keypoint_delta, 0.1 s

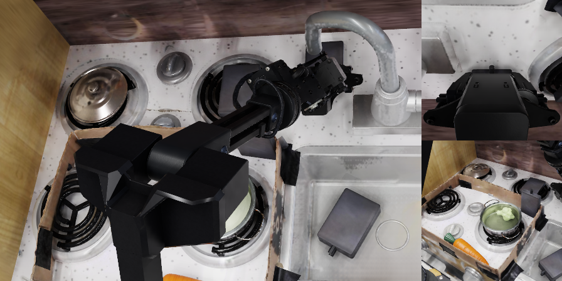R -41 685 415, 7 83 55, -99 1 11, 48. Camera 705, -23 87 44, 97 26 0

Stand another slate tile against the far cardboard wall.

R503489491498497502512504494
